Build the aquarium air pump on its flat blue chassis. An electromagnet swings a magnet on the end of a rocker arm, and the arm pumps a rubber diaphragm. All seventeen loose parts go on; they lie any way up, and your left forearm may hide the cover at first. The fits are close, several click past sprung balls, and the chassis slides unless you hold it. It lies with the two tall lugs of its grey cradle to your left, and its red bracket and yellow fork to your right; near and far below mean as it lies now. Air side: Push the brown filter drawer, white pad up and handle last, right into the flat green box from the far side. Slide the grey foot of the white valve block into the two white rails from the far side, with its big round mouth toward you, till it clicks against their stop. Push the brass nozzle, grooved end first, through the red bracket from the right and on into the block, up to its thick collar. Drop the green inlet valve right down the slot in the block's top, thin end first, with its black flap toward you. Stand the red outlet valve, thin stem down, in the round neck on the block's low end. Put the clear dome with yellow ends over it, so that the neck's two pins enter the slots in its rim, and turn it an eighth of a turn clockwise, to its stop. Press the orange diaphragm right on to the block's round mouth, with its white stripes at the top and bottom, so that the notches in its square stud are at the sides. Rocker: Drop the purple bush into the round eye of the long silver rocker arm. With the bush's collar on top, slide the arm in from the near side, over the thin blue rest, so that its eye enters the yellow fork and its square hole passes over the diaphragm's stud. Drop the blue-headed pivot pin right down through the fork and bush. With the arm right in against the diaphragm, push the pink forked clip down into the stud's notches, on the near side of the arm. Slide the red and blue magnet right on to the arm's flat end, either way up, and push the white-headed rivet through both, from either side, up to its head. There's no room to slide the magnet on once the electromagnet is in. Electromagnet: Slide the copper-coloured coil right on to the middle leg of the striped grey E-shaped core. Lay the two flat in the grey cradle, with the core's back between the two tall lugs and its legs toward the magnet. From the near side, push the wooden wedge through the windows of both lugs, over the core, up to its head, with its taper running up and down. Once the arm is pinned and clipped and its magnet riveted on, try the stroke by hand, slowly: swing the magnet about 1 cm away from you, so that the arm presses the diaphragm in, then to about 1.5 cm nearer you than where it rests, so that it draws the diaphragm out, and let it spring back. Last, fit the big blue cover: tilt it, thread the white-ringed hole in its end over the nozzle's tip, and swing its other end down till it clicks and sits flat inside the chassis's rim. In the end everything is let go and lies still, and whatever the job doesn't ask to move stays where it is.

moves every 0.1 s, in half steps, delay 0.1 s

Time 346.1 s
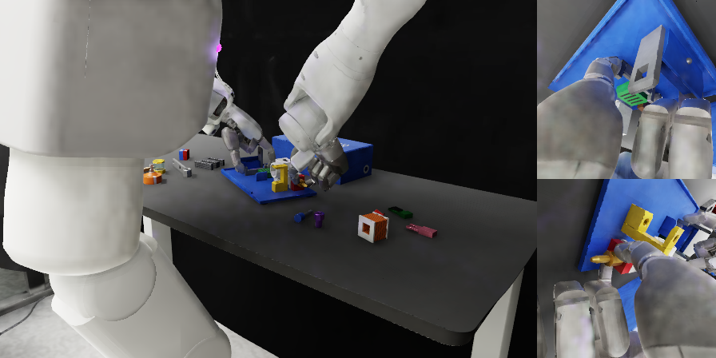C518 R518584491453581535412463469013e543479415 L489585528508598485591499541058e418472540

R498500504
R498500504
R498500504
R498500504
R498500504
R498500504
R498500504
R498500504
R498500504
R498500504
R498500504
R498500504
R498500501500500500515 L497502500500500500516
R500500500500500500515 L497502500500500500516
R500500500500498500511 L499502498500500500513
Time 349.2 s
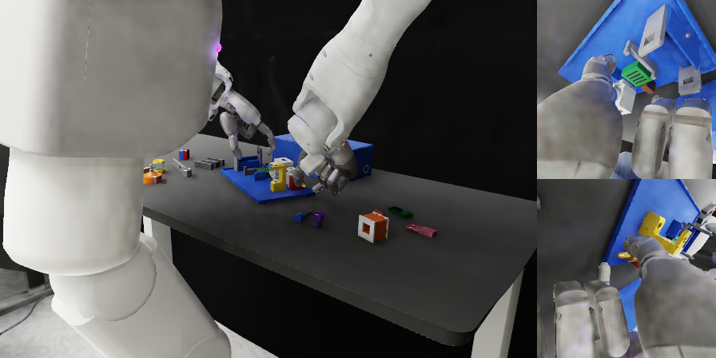C518 R521584483453581534413463468033e544477408 L488576529508598485591499542069e415464542

R504500492 L500496500
R502496496
R502494499
R502494499
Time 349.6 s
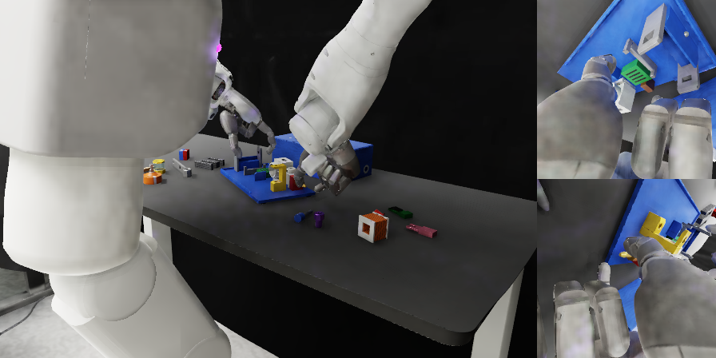C518 R522584482453581534413463468033e544476407 L488575529508599485591499542069e414464542

R500494497
R502494499
R502494499
R502494496
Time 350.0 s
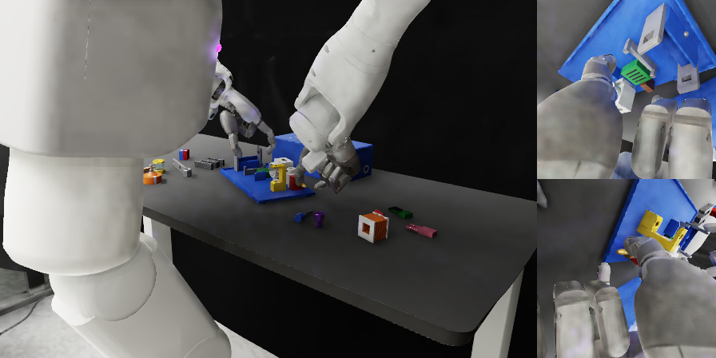C518 R522582481453581534413463468033e544475406 L488575529508598485591499542069e414464542

R502494496
R502494499
R502494499
R500494497
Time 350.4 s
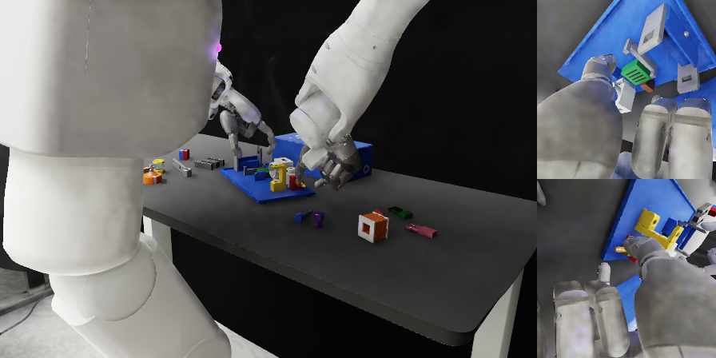C518 R522581481453581534413463468033e544474405 L488575529508598485591499542069e414464542

R502496499
hold
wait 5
R516500498503502498500e500502493
R555502495511502492500e500504476
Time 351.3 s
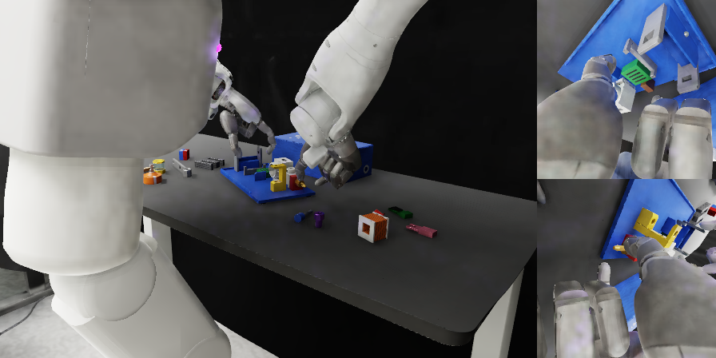C518 R523580481454581535412464468033e544474404 L488575529508598485591499542069e414464542

R601502483518500485500e498508455
R633502460521500478500e495510437
R647502431520498473500e489510429
R640500407516496474500e487506429
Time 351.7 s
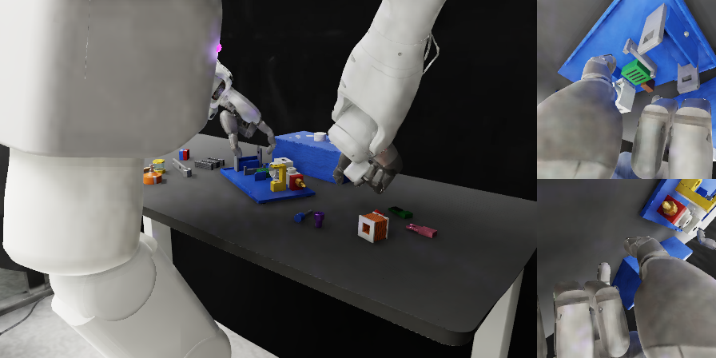C518 R547580475465581546409481464033e543475394 L488575529508598485591499542069e414464542

R617498396508494477500e484504435
R586498403503494480500e486500449
R548498437501496487500e491500470
R516500477e496500488
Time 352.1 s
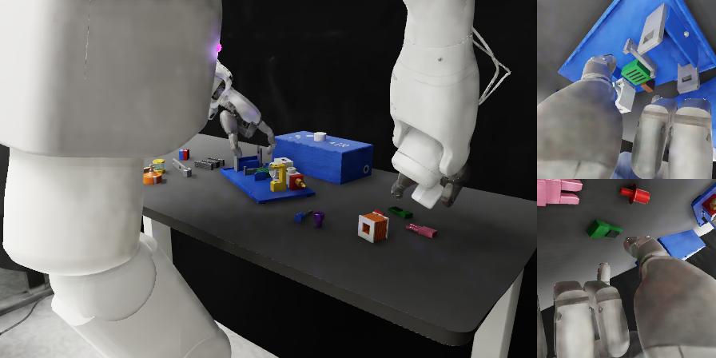C518 R569580455476583550409498459033e541476382 L488575529508598485591499542069e414464542

hold
hold
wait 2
R498510504
R496522508
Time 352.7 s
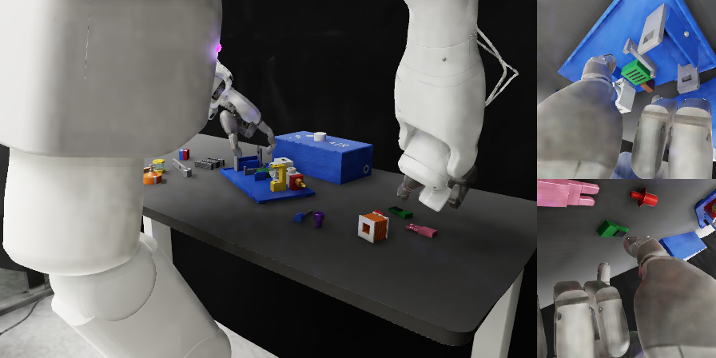C518 R571580453477584550409500459033e540476381 L488575529508598485591499542069e414464542

R494526512
R494520509
R494520509
R495524511
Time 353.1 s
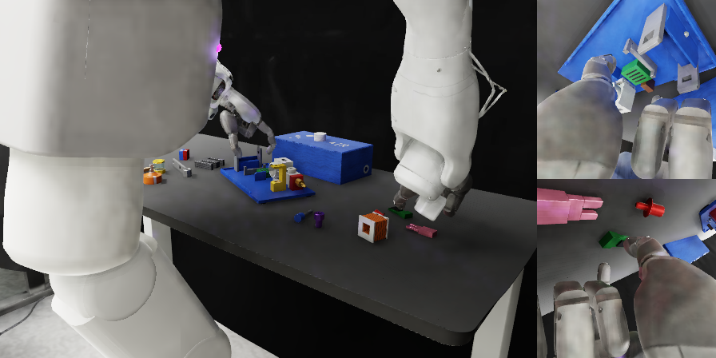C518 R570585455477584550409500458033e541479385 L488575529508598485591499542069e414464542

R496518508
R496514505
R497516507
R497512507501500502494
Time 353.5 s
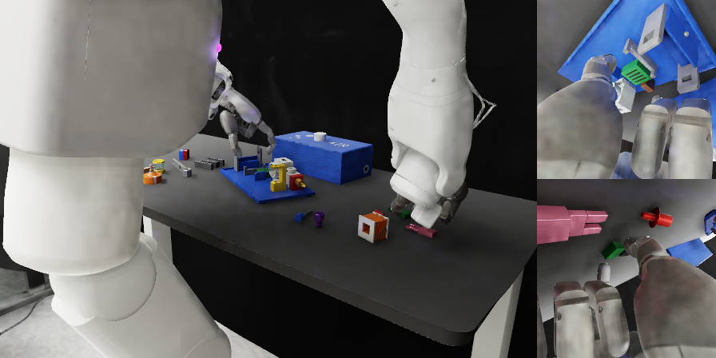C518 R569589457477584550409500458033e541482389 L488575529508598485591499542069e414464542

R498508504501500502493
R498506501500500500494
hold
R500502500
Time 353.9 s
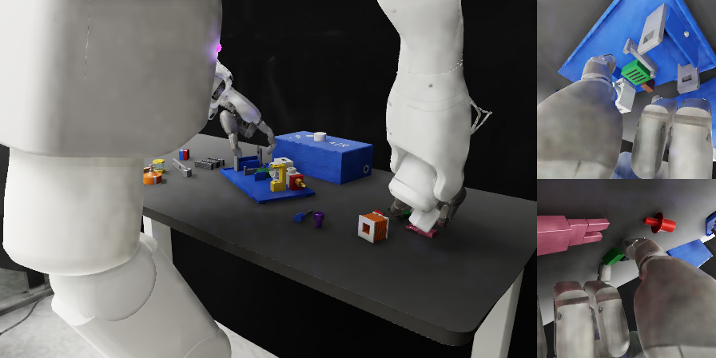C518 R569590457476583550409499458026e541484390 L488575529508598485591499542069e414464542

R500504500
R500504500500500500476
R500502500500500500476
R502500499500500500485
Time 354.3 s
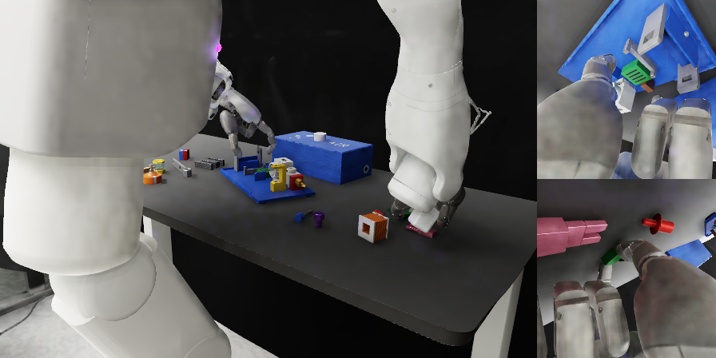C518 R568590457476583550409500458018e541484390 L488575529508598485591499542069e414464542

R499500498498502501485
R502500499500500500485
hold
hold
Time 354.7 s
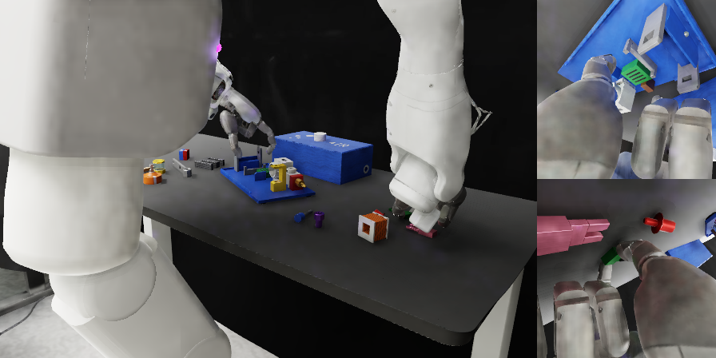C518 R569590457476583550409499458018e541484390 L488575529508598485591499542069e414464542

hold
hold
R498490501
R500478500
R503472498e498484472
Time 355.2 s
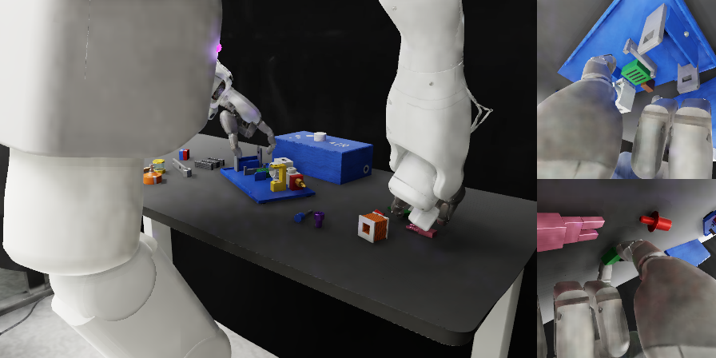C518 R568589457476583550409499458018e541483389 L488575529508598485591499542069e414464542

R502472499e497484471
R503474498
R503480500
R502482499
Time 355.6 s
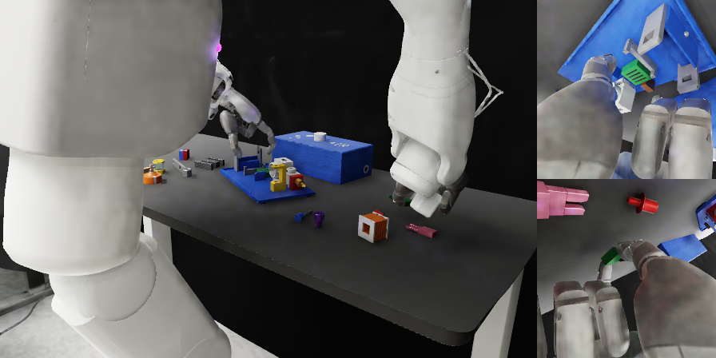C518 R568583457476583550409499458018e541479384 L488575529508598485591499542069e414464542

R502476499
R502484499
R502496499
hold
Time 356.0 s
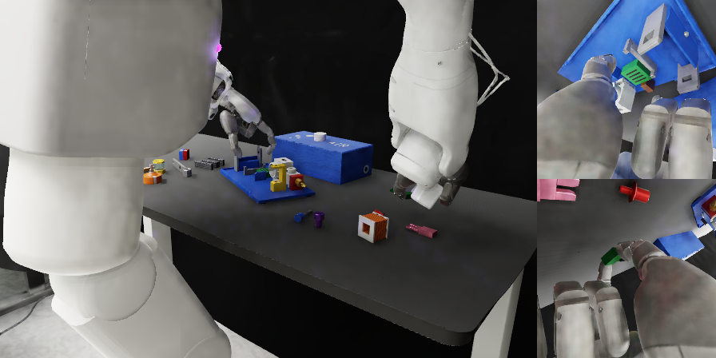C518 R568580457476583550409499458018e540477382 L488575529508598485591499542069e414464542

hold
L501500502498496504500e500502500
L506504508493490507500e500508500
L510508515485482513500e498518501
L515508514474474518500e494526502
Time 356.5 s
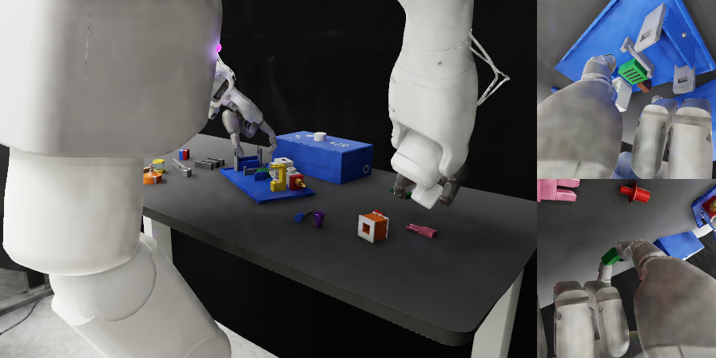C518 R568580457476583550409499458018e540477382 L489576530504598480588505547069e414465542

L519502509463468521500e494532502
L520492501453466521500e491534501
L521478492443466516500e488536501
L526462489436468510500e487536499
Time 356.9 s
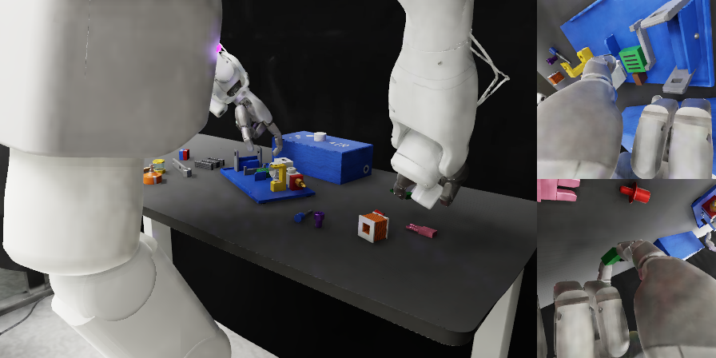C518 R568580457476583550409499458018e540477382 L494574531499587450572535560069e413472542

L530446491435470504500e489534498
L530436494436474499500e489530498
L526436499445480495500e490526497
L518448505458486493500e492520499
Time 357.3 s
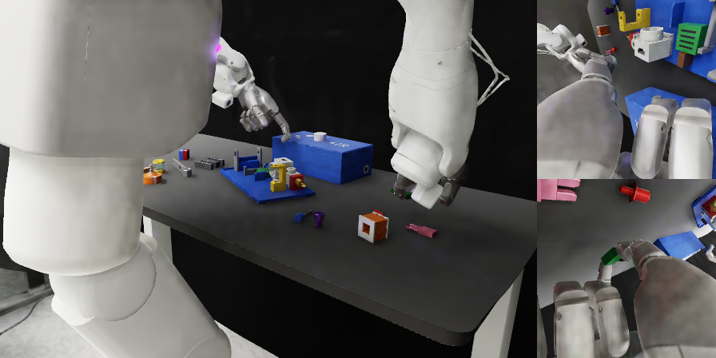C518 R568580457476583550409499458018e540477382 L501561530512553416559564549069e410479542

L509470506477492494500e494512499
L504490502492496499500e497504500
hold
hold
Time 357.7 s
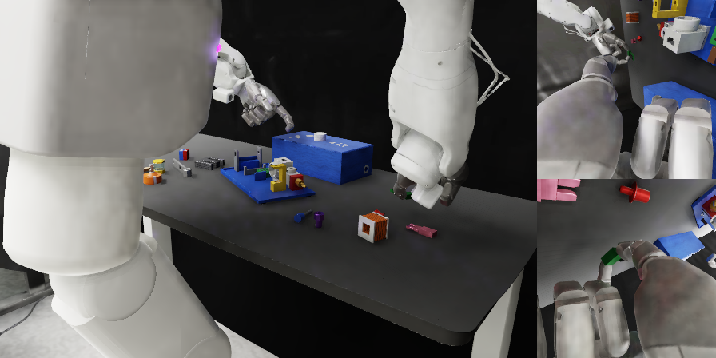C518 R568580457476583550409499458018e540477382 L503555531518539410559569542069e410481541

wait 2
L499506498492498499500e502512496
L499516498475490493500e505532489
L499518498473488492500e506536488
L499510498488496496500e503518493
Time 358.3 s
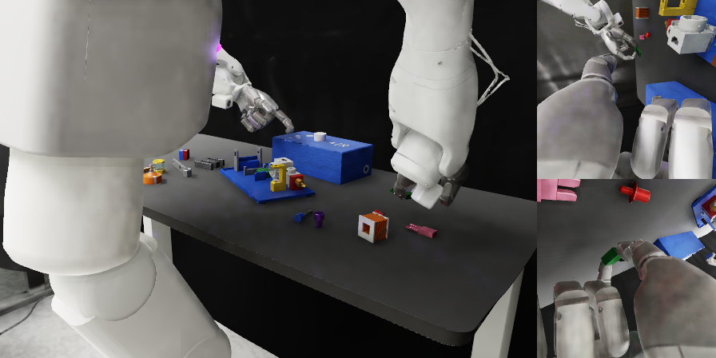C518 R568580457476583550409499458018e540477382 L503557531525526407559573536069e410485540

hold
hold
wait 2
R493500507498498501490e501498502
R472494527496492505490e503496508
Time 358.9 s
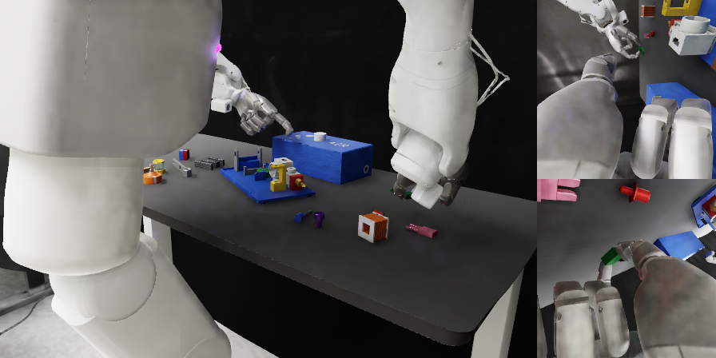C518 R568580457476583550409499458018e540477382 L503558531525525406559573535069e410487540

R442486550492482510490e505492514
R420478566488472511490e508488519
R402470573484464509490e509484523
R392460569481458504490e510480528
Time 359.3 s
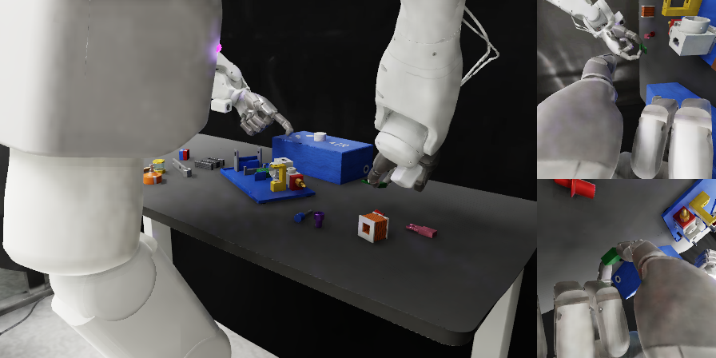C518 R554576469463585538418489443018e542475385 L503558531525525406559573535069e410487540

R391452557478454493490e508474529
R402448545476452483490e508472529
R419444530476450473490e506470530
R438440519478452462490e505466528
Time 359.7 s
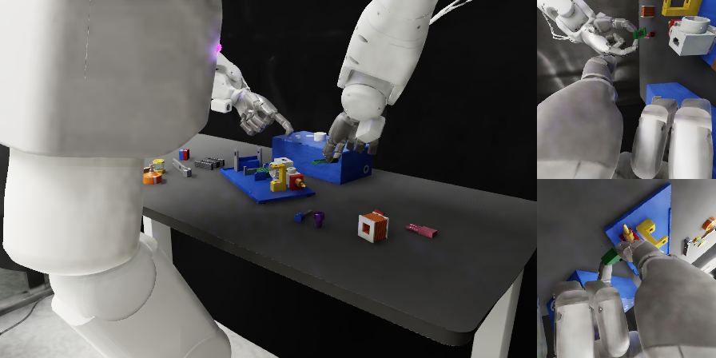C518 R531566480462592507442482421018e543469391 L503558531525525406559573535069e410487540

R458438513482458457490e504466527
R477438509487462453490e502466523
R491440509491468453490e499470520
R500446510496476459490e499476516
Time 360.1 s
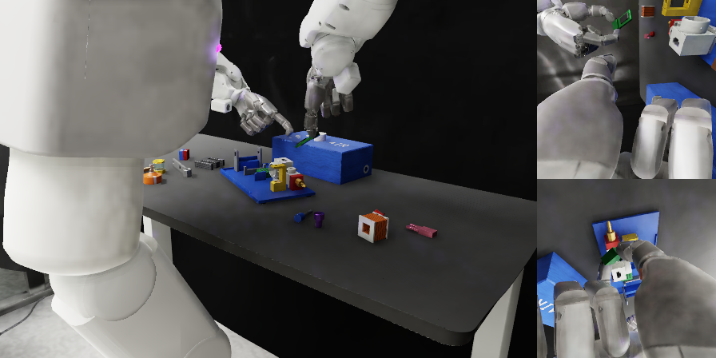C518 R523551482502599486466488407018e544461396 L503558531525525406559573535069e410487540

R501458509498482470490e499482513
R501474504499490481490e500488507
R501490502500496493490e500496503
hold
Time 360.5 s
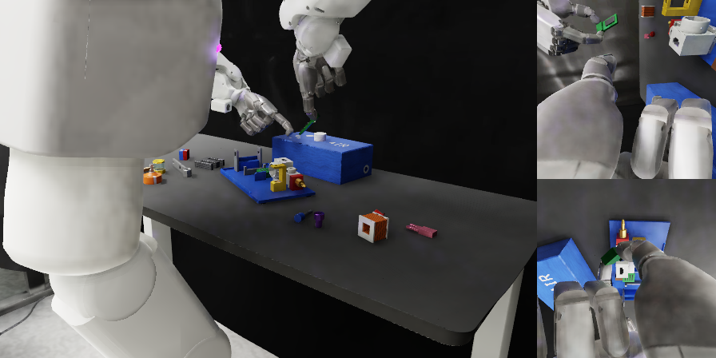C518 R523545484518597487472492404018e544458398 L503558531525525406559573535069e410487540

hold
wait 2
R501504502498498497490e501500509
R503516508495490486490e501500529
R505530518494478475490e501504553
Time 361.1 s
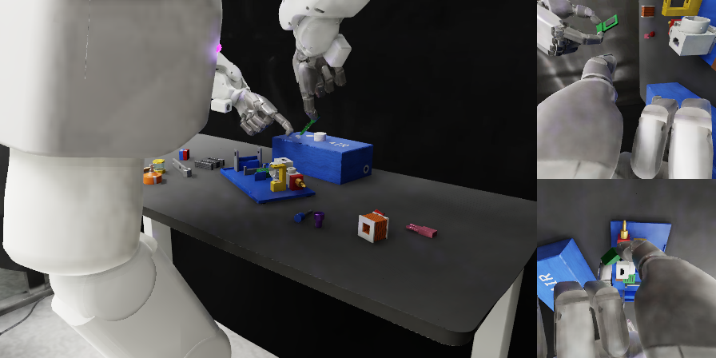C518 R524546484521597486474492404018e544458401 L503558531525525406559573535069e410487540

R503540529493468466490e499508574
R496544539495462457490e493512591
R484542553497456453490e485518601
R469538563501452456490e476524602
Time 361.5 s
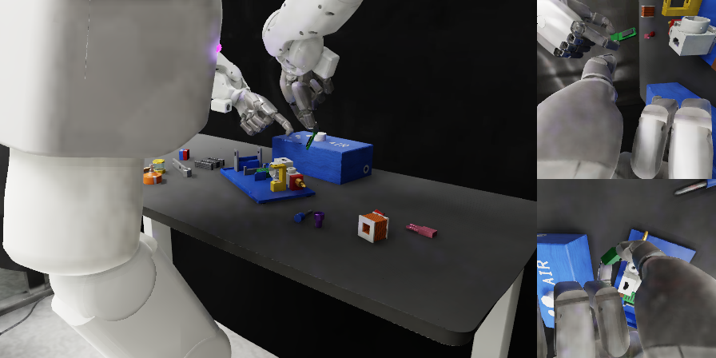C518 R524554492552585492497492400018e543460417 L503558531525525406559573535069e410487540

R454532567506450459490e470526597
R443526565508452463490e466528587
R438518558509460471490e466528573
R443512545508468480490e471520552
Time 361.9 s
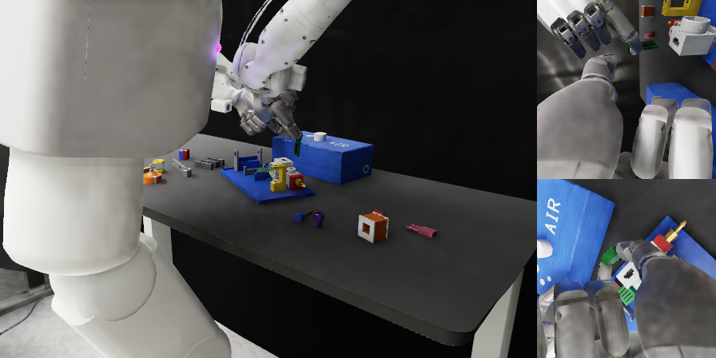C518 R513561508574564522534493406017e536466437 L503558531525525406559573535069e410487540

R464506525506480488490e480512531
R486502508502494496490e494504512
hold
hold
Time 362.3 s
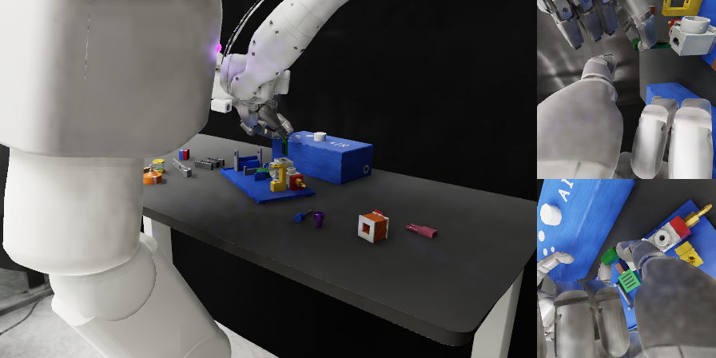C518 R508561511575559530541493409017e533468442 L503558531525525406559573535069e410487540

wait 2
R499506498
R499508498
R499506498500500503490
R499506498
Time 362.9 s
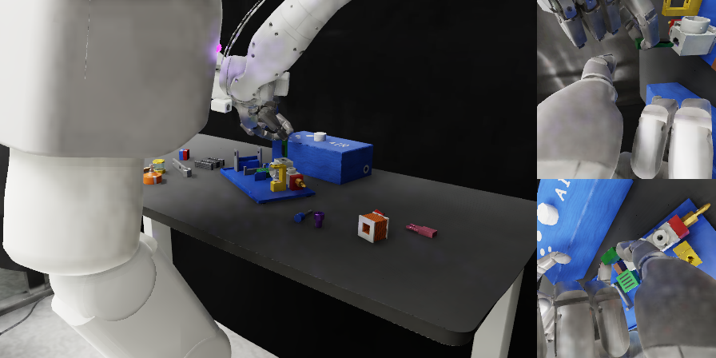C518 R508562511575560529541493409017e533469443 L503558531525525406559573535069e410487540

R502506499
R502506499e494492509
R500504500e494490509
R498502501
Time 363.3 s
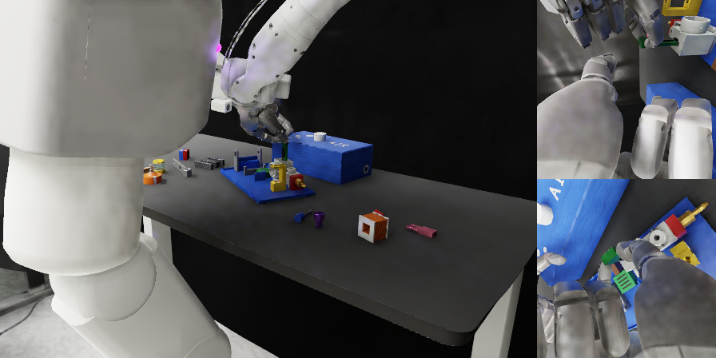C518 R508564510575560529541493409017e533469443 L503558531525525406559573535069e410487540

R500506500
R500506500
hold
R498504501
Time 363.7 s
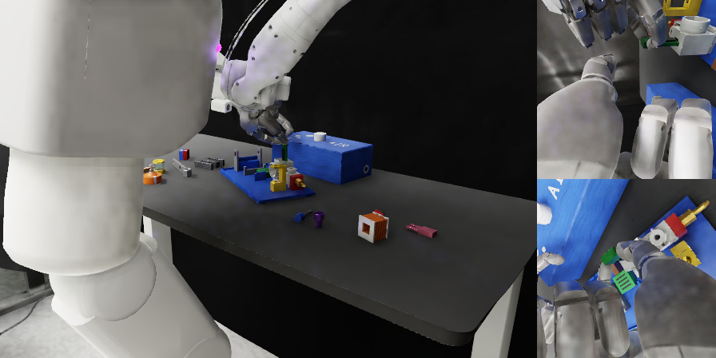C518 R508565510575560529541493409017e532469444 L503558531525525406559573535069e410487540

R500508500
R500508500
hold
hold
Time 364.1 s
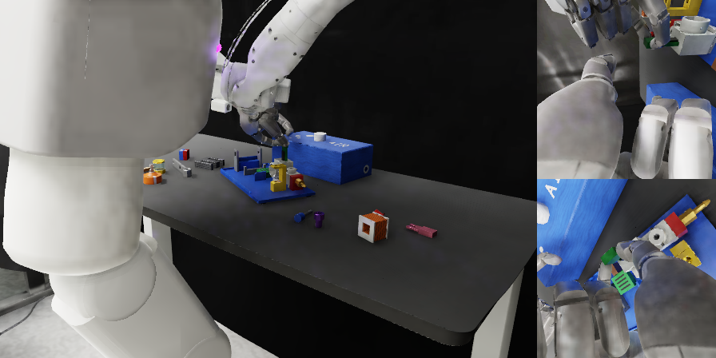C518 R508566510575560529541493409017e532470444 L503558531525525406559573535069e410487540

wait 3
R500506500
R500512500
R500512500
R500510500
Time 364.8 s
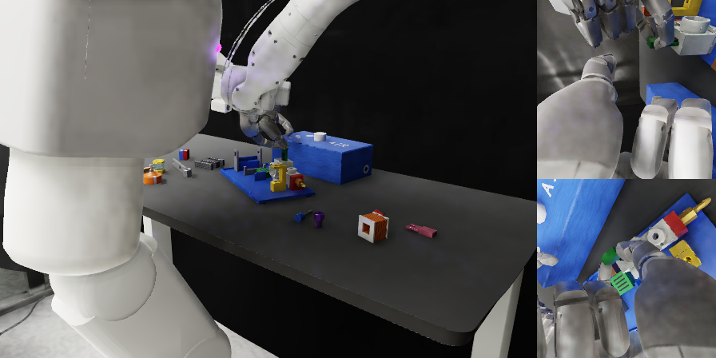C518 R508568510575560529541493409017e532471445 L503558531525525406559573535069e410487540

R499510498
R499510498
R500508500
R500508500
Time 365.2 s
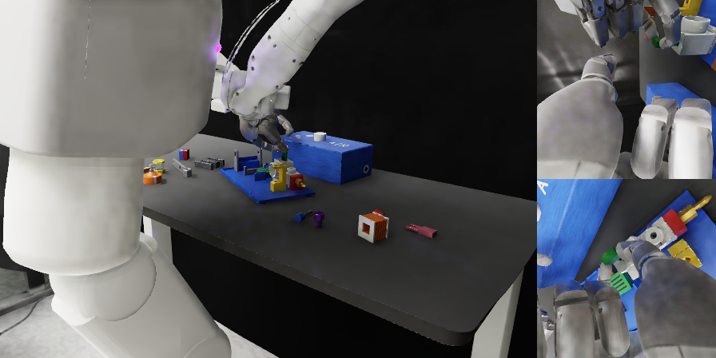C518 R508569510575560529541493409017e531473445 L503558531525525406559573535069e410487540

R500508500498502501490
R500508500
R499508498
R499506498
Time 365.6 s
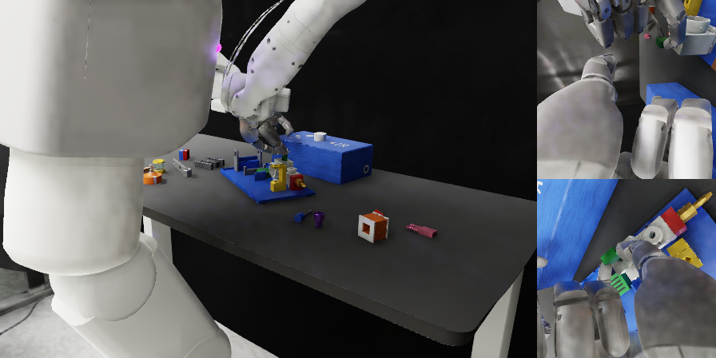C518 R508571510575560528540493409017e531474445 L503558531525525406559573535069e410487540

R500504500
R500506500
R500508500
R500508500
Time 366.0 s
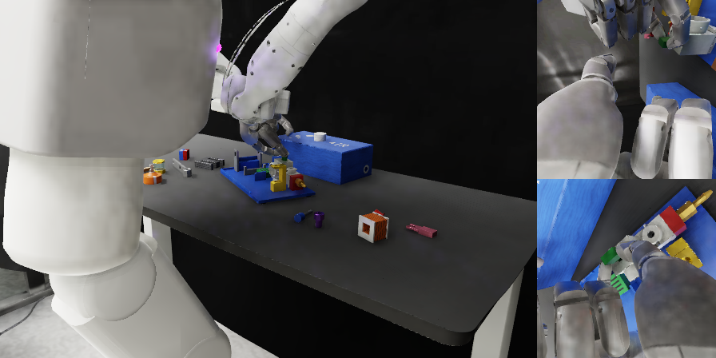C518 R508572510574560528540493409017e531475446 L503558531525525406559573535069e410487540

R499506498
R499506498
R502506499
Re496496508
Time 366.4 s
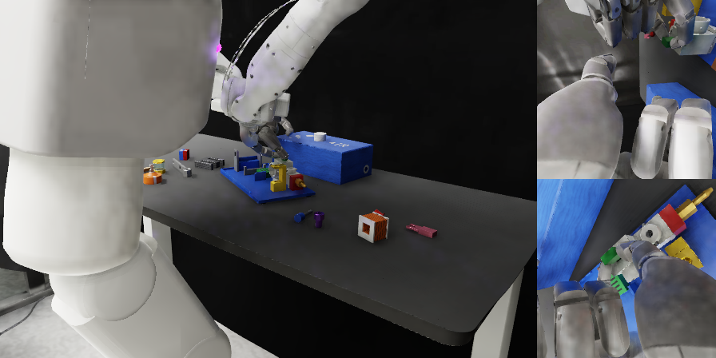C518 R508573510574560528540493409017e530475446 L503558531525525406559573535069e410487540

Re496494508
hold
hold
hold
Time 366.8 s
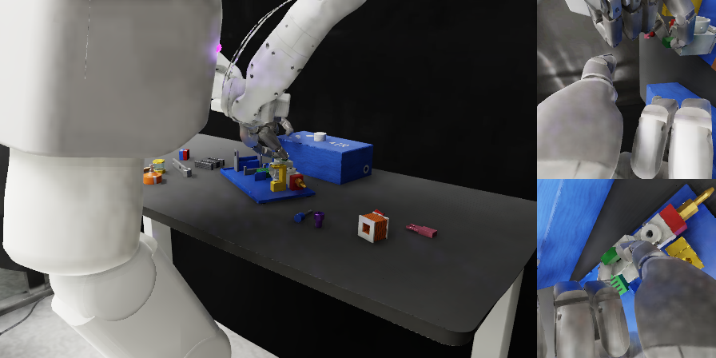C518 R508574510574560529541493409017e530475447 L503558531525525406559573535069e410487540

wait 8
R500502497497500500515
R500502497497500500515
R500502497498502501511
R500504497
R500504497
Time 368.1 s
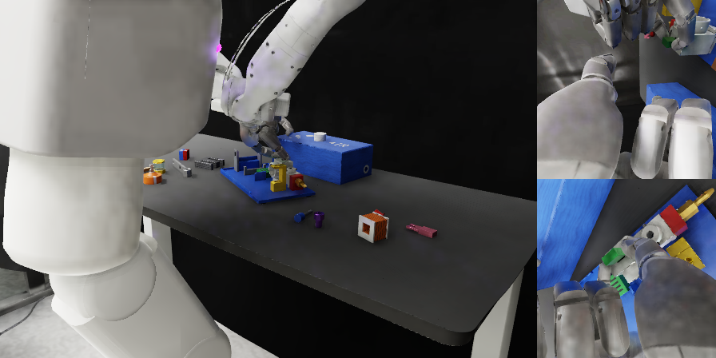C518 R508573511575560528540493409028e530475447 L503558531525525406559573535069e410487540

R498504497
R498504497
R499504496
R499504496
R494500495
R490496492
R484490492
R483484493
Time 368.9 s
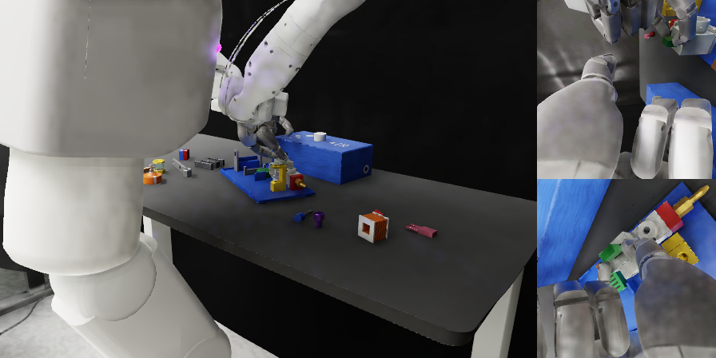C518 R506573509574561528540492409028e530474447 L503558531525525406559573535069e410487540

R481482494
R484484494
R484484494
R481484494e506508491
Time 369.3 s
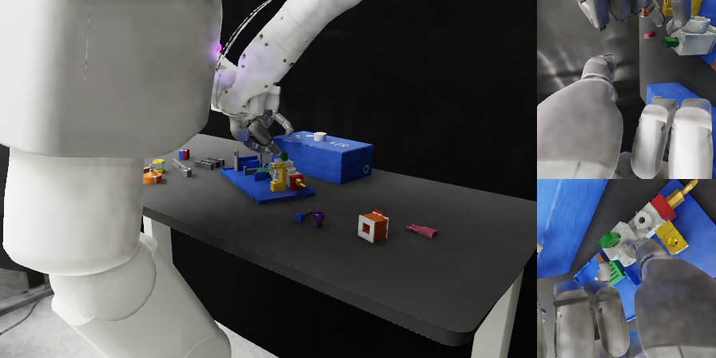C518 R502569508574561528540492409028e530474447 L503558531525525406559573535069e410487540

R484486494e506510488
R494494495
hold
hold
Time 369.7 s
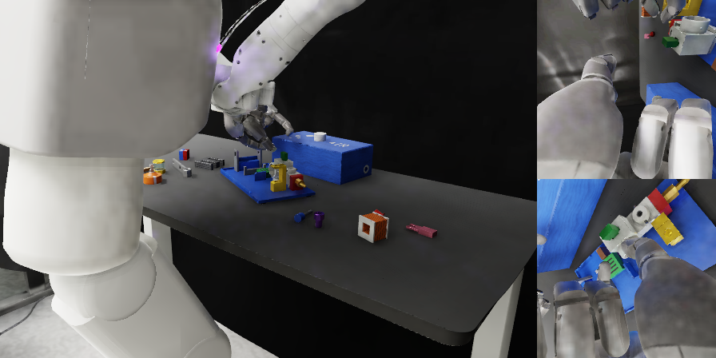C518 R500567507574561528540492409028e531475445 L503558531525525406559573535069e410487540

hold
R497502500501502504500e504506495
R491506494500510517500e514522475
R485510486499520533500e525540448
R490510482499530544500e532552424
